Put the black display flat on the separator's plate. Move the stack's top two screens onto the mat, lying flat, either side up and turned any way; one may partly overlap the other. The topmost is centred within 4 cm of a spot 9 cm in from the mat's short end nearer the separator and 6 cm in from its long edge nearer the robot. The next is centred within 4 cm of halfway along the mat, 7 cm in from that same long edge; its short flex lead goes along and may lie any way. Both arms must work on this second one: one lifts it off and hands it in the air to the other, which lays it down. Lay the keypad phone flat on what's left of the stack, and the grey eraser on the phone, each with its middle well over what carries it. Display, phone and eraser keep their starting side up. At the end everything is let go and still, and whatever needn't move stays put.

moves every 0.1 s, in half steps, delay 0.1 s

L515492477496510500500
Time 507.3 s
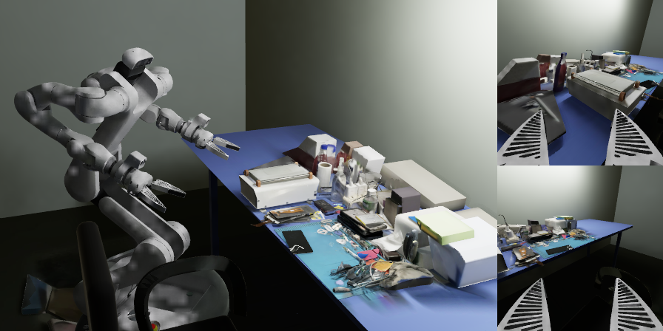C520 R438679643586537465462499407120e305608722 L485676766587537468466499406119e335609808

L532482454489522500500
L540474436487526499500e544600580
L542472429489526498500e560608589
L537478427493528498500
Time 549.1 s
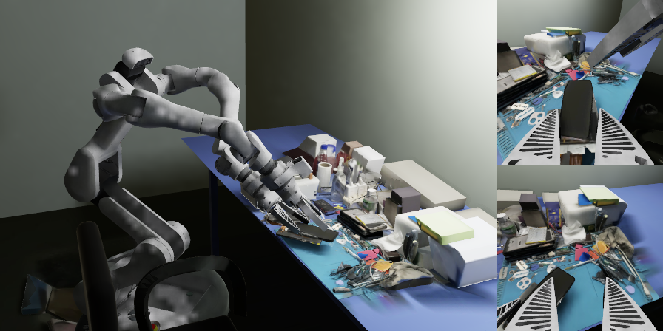C520 R558679607568573506510499400086e419600613 L545696631573554458450500413067e469593729

R496510484 L500524464503504501500e498546494
R498508494 L501526463501506502500e499550496
R499504498 L508538480
L502528478500504500500
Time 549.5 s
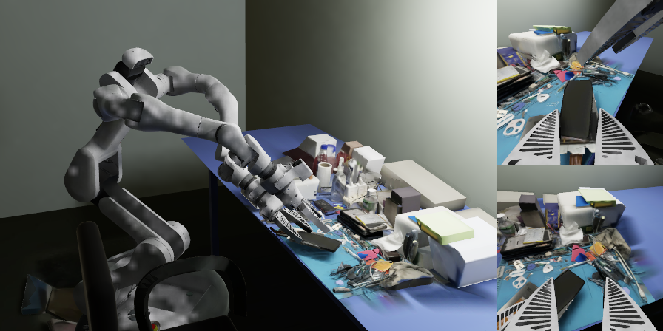C520 R557679604569572507511499401086e419602613 L547699623572554456448500415067e467601726

L497518480
L495518487
L497516491e503526503
L495516491e507526508
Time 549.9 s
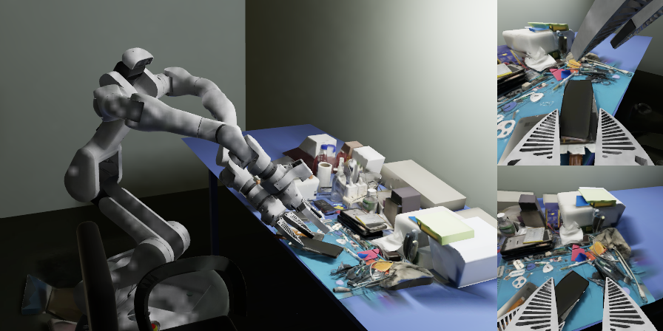C520 R557680604569572507511499401086e419603613 L547702618571553454445500416067e465607724

L502526506
L501522504
L497514497
L495514493
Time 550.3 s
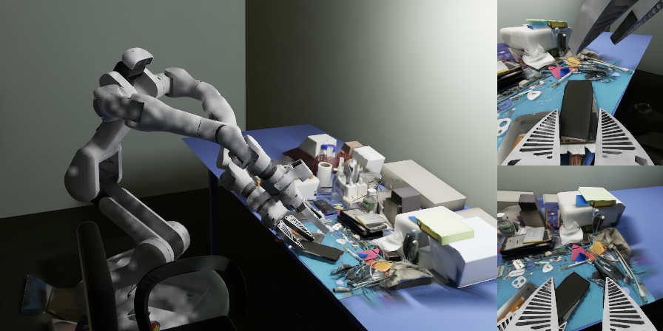C520 R557680604569572507511499401086e419603613 L548705619571554455447500415067e465611725

L495510493
L494506496e507510506
L495504498e512506508
L501514508
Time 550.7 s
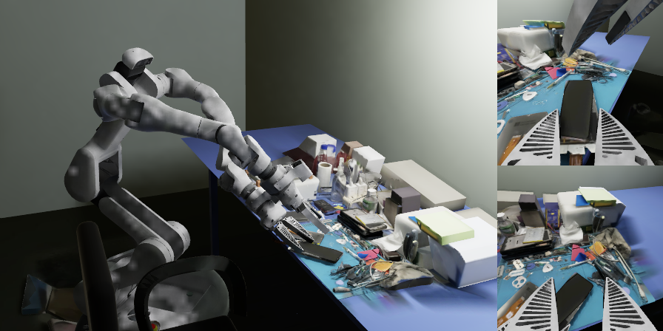C520 R557680604569572507511499401086e419603613 L547706617571553454446500416067e464613725

L500508504
hold
hold
hold
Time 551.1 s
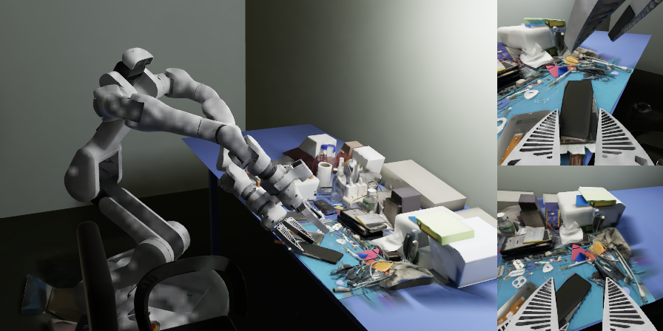C520 R557680604569572507511499401086e419603613 L547706618571554455446500416067e465613725

hold
L498504501
L498508501
L498506501502502499516
L498504501502502499516
L500502500500502500511
L499498496
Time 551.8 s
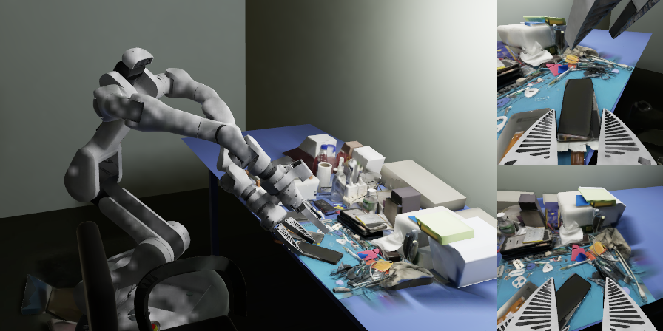C520 R557680604569572507511499401086e419603613 L547707618571554455446501416080e465613725

L499482496
L499468496e523486517
L514452520504504505500e560458546
L528458554510510509500
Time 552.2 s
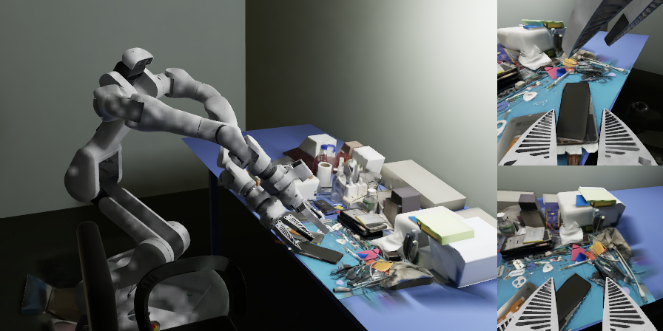C520 R557680604569572507511499401086e419603613 L546703618569555454444500417080e469610728

L545464569510512509500
L543474570510512509500
L539484571510512511500
L536488570510512509500
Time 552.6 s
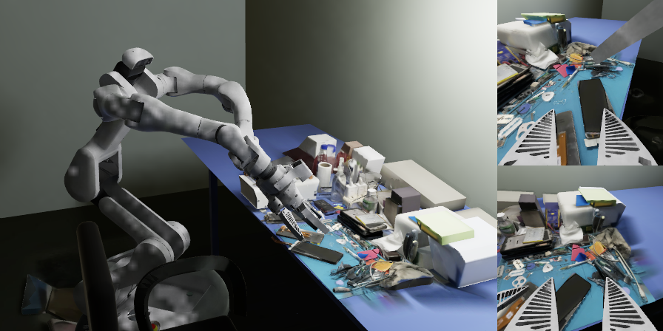C520 R557680604569572507511499401086e419603613 L551699630560564452437501422080e481599742

L536488574509512507500
L531490572508510505500
L531486572508510504494e525474563
L526486571508510504494e522478564
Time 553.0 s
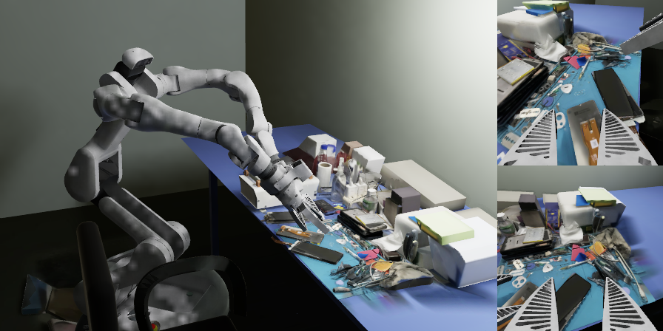C520 R557680604569572507511499401086e419603613 L556698646551572452430503429079e487591754

L526492576508510505488
L523490573510512505488
L523490575513512506488
L521488573513512506493
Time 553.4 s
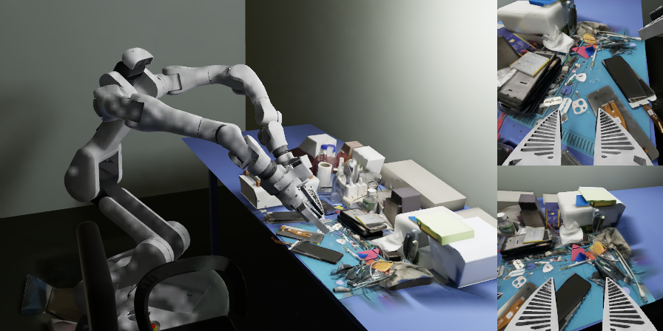C520 R557680604569572507511499401086e419603613 L559699661542578454424503436059e490586764

L531484572510510505500
L536482570508510505500
L538482569508510505500e503490525
L538484569508510505500e503494520
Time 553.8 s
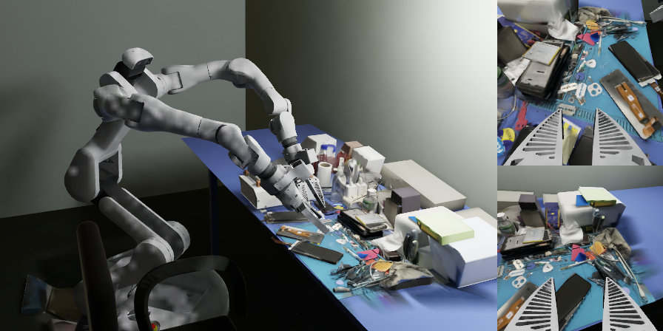C520 R557680604569572507511499401086e419603613 L562697673535583456419503442056e490582768

L537492572507508508500
L537492572507508508500
L538492563506508504500
L533498554505508502500
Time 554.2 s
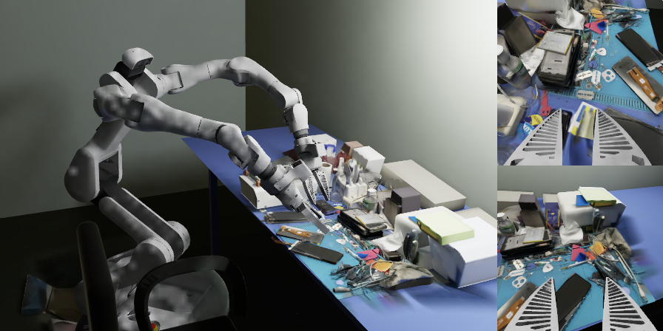C520 R557680604569572507511499401086e419603613 L569696689526587459414501448056e490581770

L526500542505508502500
L523500532505506502500
L516500520
L510508516
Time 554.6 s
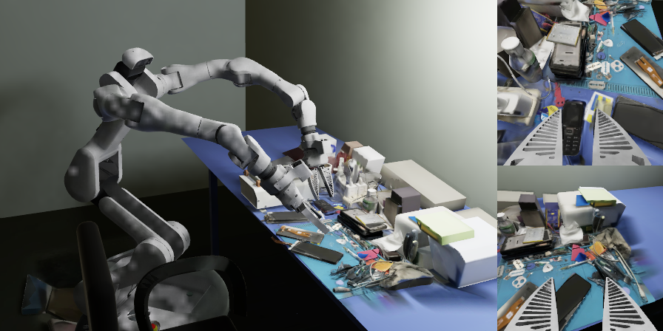C520 R557680604569572507511499401086e419603613 L572696696522589460412500452056e490582768

L509514514502502499500
L510514511
L510510505
L508510504502504499500
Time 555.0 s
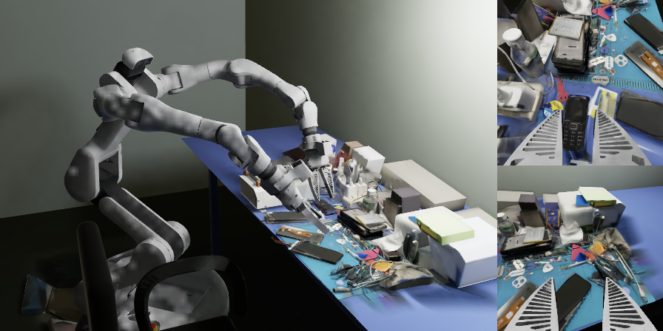C520 R557680604569572507511499401086e419603613 L573699698521590461412500452056e490583768

L508508505
L510508503e503512501
L508508504
L505510509
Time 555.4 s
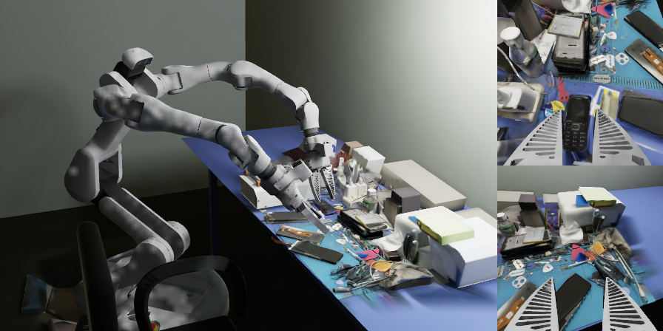C520 R557680604569572507511499401086e419603613 L574700699521590461412500453056e491585767

L505506507
L505502502
L504500500
L504500500
L504500500
hold
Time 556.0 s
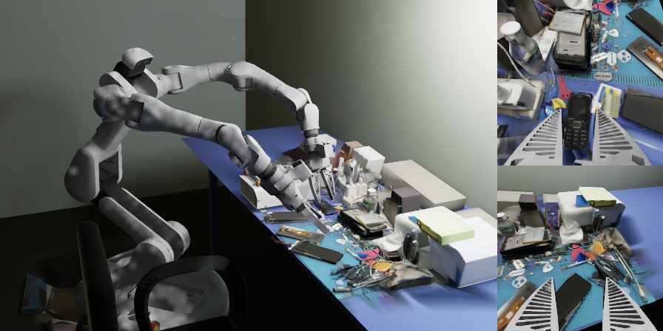C520 R557680604569572507511499401086e419603613 L574701700521590462412500453056e491586767

hold
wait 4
L500512500
L500522500
L501518502
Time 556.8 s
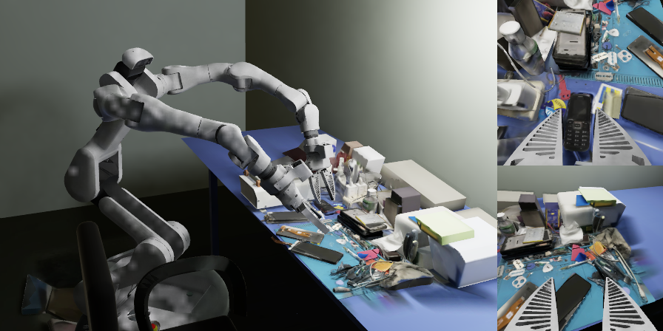C520 R557680604569572507511499401086e419603613 L574703699521590461411500454056e491587767

L501516502
L501516502
L501516502
L497510499
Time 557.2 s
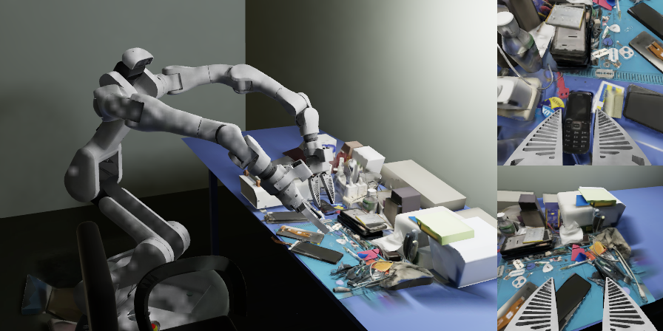C520 R557680604569572507511499401086e419603613 L574706699520590461411500454056e491589767

L493506498
L490504495
L492500495
L496502495
